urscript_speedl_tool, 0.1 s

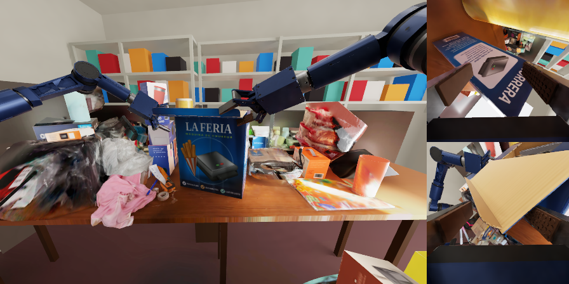R 44 45 402, -75 43 50, 66 46 60, 75. L -188 97 642, 67 59 46, 24 -75 61, 75. Base. Camera 401, 0 28 96, 100 1 0

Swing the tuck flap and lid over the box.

speedl(in_tool([-0.015, 0.000, 0.003, -0.01, -0.01, -0.03]), a=5) # right
rq_move(1) # right
speedl(in_tool([0.000, 0.000, 0.000, 0.00, 0.00, 0.00]), a=5) # left
rq_move(0) # left
set_base([0.000, 0.000, 0.00])
